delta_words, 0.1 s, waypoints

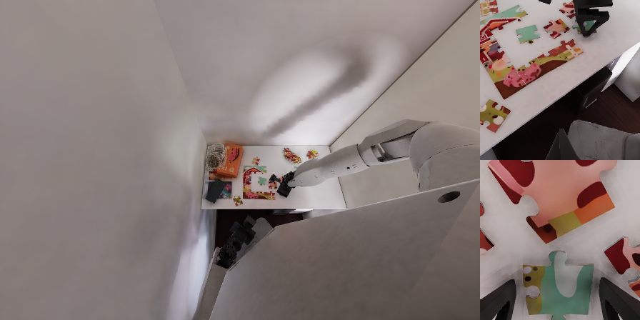R 271 970 256, 0 100 -1, 54 1 84, 61. L 47 801 59, 47 63 62, 79 1 -61, 0. Base. Head -38 65. Camera 983, 0 90 44, 100 0 0

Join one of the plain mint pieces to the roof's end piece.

R left 1 near 1 tipaway 0 close 10 L right 1 tipaway 0 B500500500 E500499
